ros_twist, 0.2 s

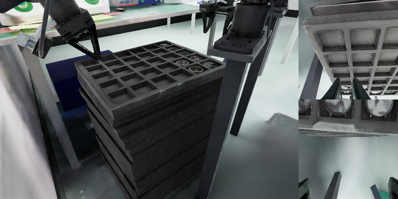R 153 -40 -54, 9 32 -94, 95 -30 -1, 84. L 267 434 -14, -18 -33 -92, 91 -42 -3, 14. Camera -77 675 127, 51 -65 -56, -80 -60 -3

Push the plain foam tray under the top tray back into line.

right_twist: {linear: {x: 0.028, y: 0.002, z: -0.102}, angular: {x: 0.17, y: -0.06, z: 0.05}}
right_gripper: {position: 0.074}
left_twist: {linear: {x: 0.116, y: 0.013, z: -0.086}, angular: {x: 0.08, y: 0.01, z: 0.08}}
left_gripper: {position: 0.000}
